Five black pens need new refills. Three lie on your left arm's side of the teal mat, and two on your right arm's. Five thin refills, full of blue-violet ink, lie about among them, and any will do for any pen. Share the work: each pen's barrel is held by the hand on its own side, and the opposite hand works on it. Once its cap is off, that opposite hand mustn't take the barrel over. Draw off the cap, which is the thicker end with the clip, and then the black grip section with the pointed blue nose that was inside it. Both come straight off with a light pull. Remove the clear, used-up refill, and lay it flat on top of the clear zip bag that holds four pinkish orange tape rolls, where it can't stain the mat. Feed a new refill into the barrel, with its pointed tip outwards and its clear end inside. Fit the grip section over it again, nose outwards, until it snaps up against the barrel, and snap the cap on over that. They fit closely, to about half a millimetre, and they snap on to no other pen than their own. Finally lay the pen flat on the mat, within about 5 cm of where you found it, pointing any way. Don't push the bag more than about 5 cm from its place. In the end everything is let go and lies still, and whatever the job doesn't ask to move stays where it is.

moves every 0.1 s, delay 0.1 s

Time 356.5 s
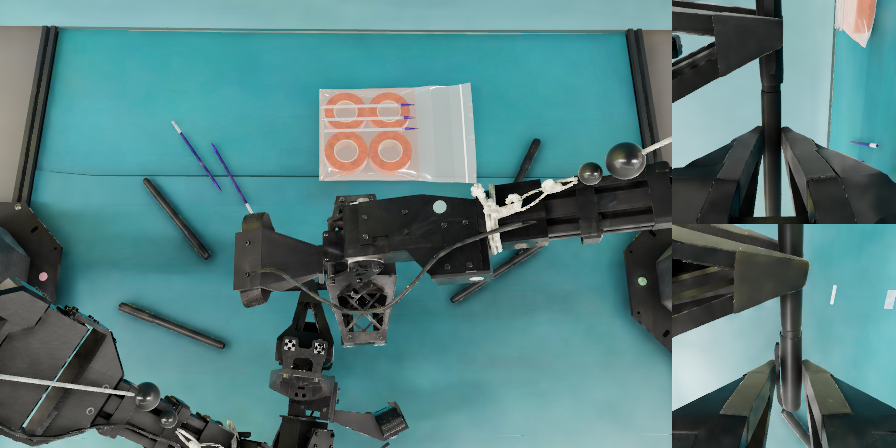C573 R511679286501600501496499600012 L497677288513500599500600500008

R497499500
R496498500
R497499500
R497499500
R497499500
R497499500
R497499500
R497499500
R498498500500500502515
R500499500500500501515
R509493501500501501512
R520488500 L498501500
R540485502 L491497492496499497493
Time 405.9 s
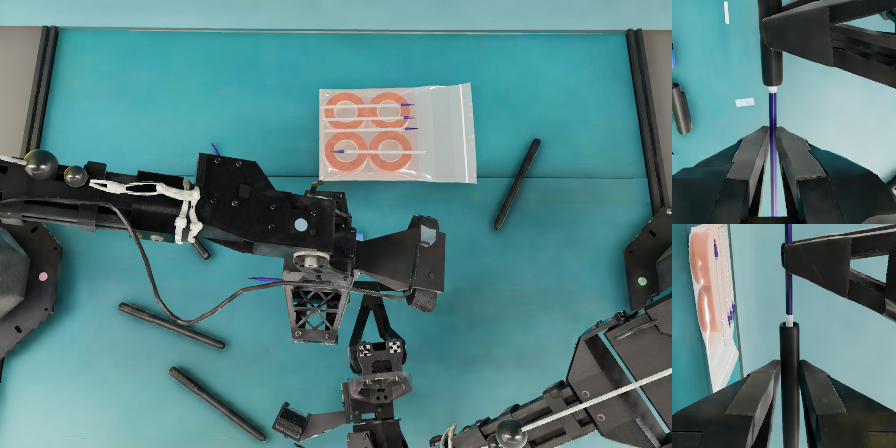C573 R514677287492499600499400499008 L500678287502600500495500400002

L508499500
L507500500
L505499501
L502499501
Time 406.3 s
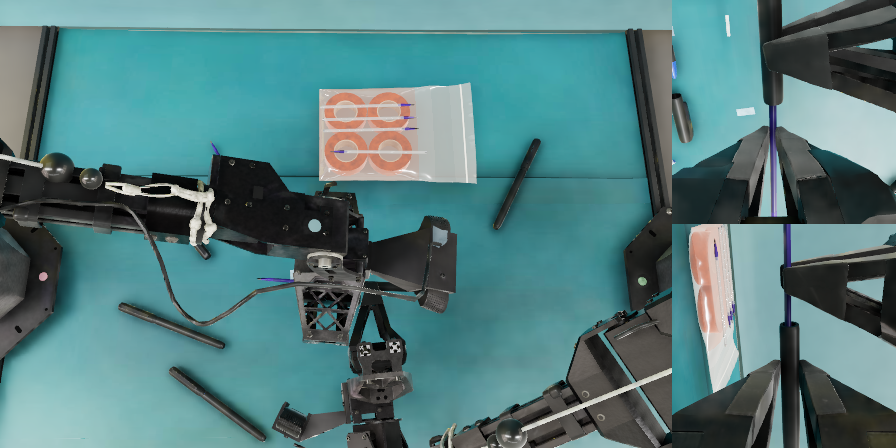C573 R514677287492499600499400499008 L502678287502600500495500400002

hold
hold
hold
L500500500500500499514
L500499500500500499509
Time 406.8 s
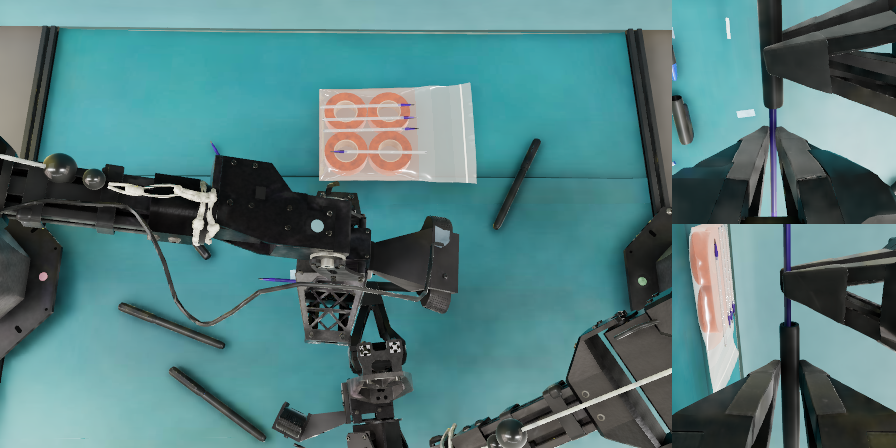C573 R514677287492499600499400499008 L502678287502600500495500400003

L500499501500499500505
hold
hold
hold
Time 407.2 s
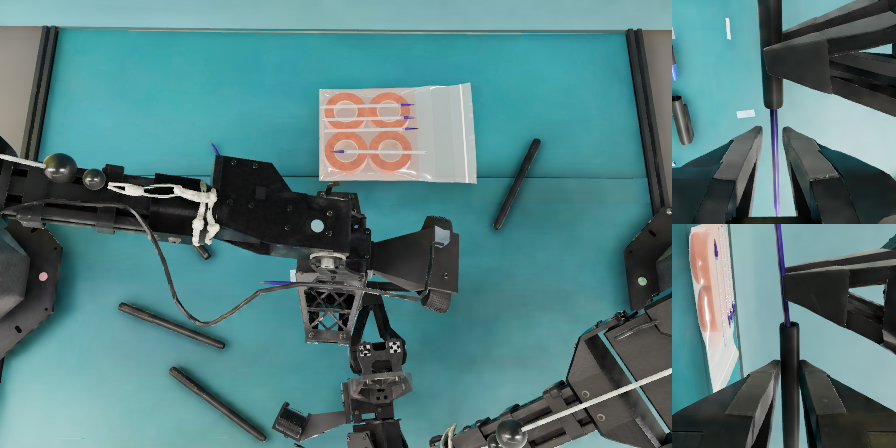C573 R514677287492499600499400499008 L502678287502600500495500400010

L491501500499500496500
L482503501499500493500
L476503501499500491500
L474502501499500490500
